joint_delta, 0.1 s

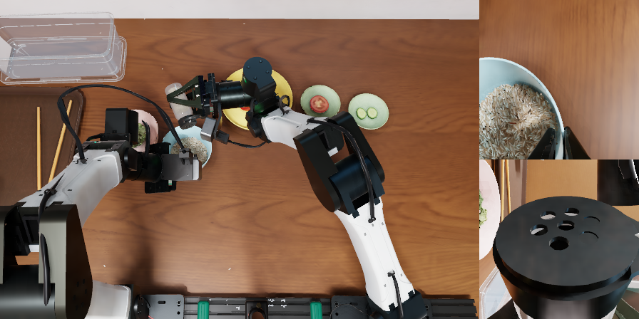R joints 32 146 95 57 -68 -91, 423 177 144, -14 99 3, -12 -4 99, 37. L joints 1 96 46 -30 35 89, 296 161 49, 19 -56 -81, -98 -3 -21, 5. Camera 61 35 790, 34 0 -94, 1 -100 0

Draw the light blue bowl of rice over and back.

R536552618416544491463 L500500500500500500497
